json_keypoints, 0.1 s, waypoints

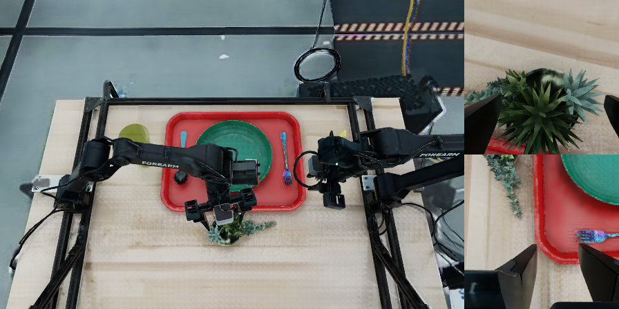R 1 -222 183, 0 50 -87, 100 -3 -2, 32. L -91 11 123, -47 -10 -87, -22 98 0, 79. Camera -327 -13 1060, 42 0 -91, 0 -100 0
{"right": {"points": [1.1, -281.6, 286.8, -24.9, -221.3, 183.0, 27.1, -222.9, 182.2]}, "left": {"points": [-34.4, 23.0, 227.8, -102.0, 59.0, 123.0, -80.2, -38.0, 122.7]}}

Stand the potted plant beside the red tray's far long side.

{"right": {"points": [1.9, -281.2, 286.8, -24.8, -221.8, 182.5, 28.6, -223.2, 181.7]}, "left": {"points": [-44.3, 126.7, 274.1, -83.2, 137.2, 150.6, -58.5, 43.7, 175.1]}}
